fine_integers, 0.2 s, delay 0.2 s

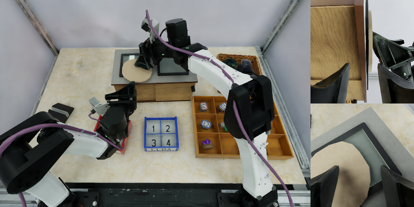R 512 67 183, 37 86 -34, 88 -45 -17, 65. L 385 100 152, 100 7 -4, 4 -3 100, 45. Camera -5 -5 709, 50 2 -87, 0 -100 -2
51190,6674,18300,-18661,-10002,-11590,6489,38511,10012,15150,12307,12689,12647,4494

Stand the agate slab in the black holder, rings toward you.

48924,7525,18008,-18894,-9777,-11185,6544,39232,9102,16156,11996,12309,12249,4592
